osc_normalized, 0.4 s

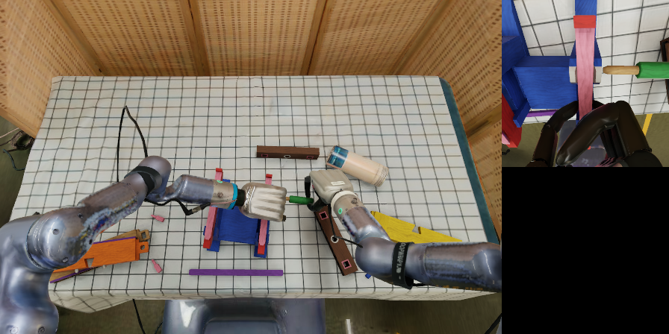R 408 -173 112, -23 58 -78, 97 7 -24, 18, tips -20 101 105, -40 118 133, -40 85 90, -52 87 72, -66 87 59. L 373 -59 114, -25 4 -97, -12 -99 -1, 15, tips 14 98 105, 39 114 134, 33 85 81, 45 87 64, 61 89 53. Camera 204 -32 850, 37 1 -93, 1 -100 -1

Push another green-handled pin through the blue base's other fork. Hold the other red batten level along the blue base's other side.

[0.011, 0.080, 0.001, 0.000, 0.000, 0.000, 1.00, 0.000, 0.000, 0.000, 0.000, 0.000, 0.000, 0.000, 0.000, 0.000, 0.000, 0.000, 0.000, 0.000, 0.000, 0.000, 0.004, -0.007, 0.007, -0.007, 0.000, 0.003, 1.00, 0.000, 0.000, 0.000, 0.000, 0.000, 0.000, 0.000, 0.000, 0.000, 0.000, 0.000, 0.000, 0.000, 0.000, 0.000]
